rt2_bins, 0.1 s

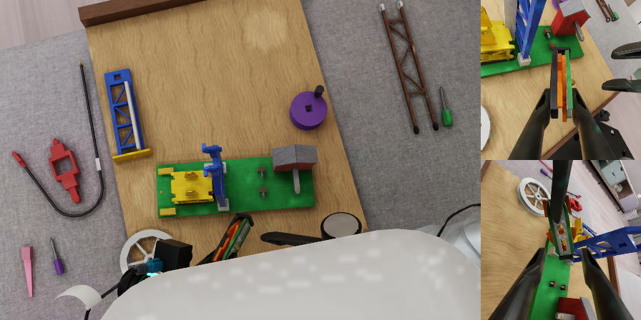R 174 -26 133, 40 82 -40, 66 5 75, 33. L 175 36 117, 49 -60 -63, -43 -80 42, 17. Camera 163 17 781, 19 -4 -98, -20 -98 0

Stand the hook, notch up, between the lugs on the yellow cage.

0 129 123 129 133 133 124 36 129 129 129 130 122 123 255
